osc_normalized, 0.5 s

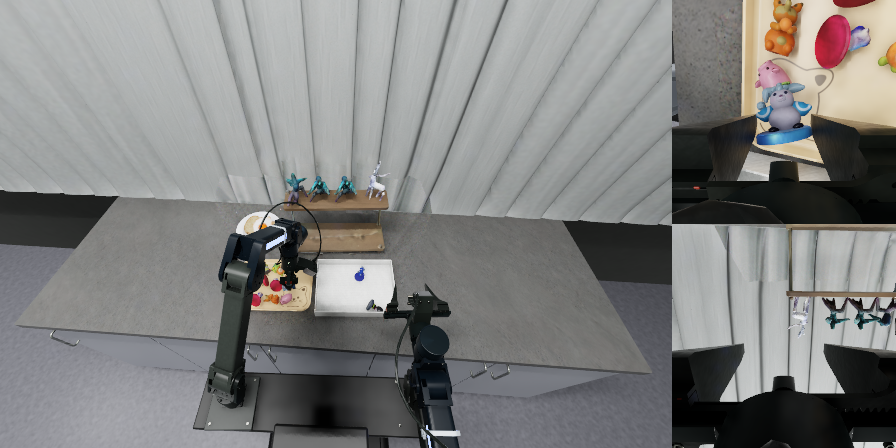R 244 -236 276, 100 3 -6, -3 100 -1, 84. L 349 147 89, -27 8 -96, 96 9 -27, 45. Camera -107 -34 987, 63 2 -77, 2 -100 0

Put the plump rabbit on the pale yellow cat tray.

[0.000, 0.000, 0.000, 0.000, 0.000, 0.000, -1.00, 0.072, 0.321, 0.001, -0.018, 0.024, -0.399, 0.99]
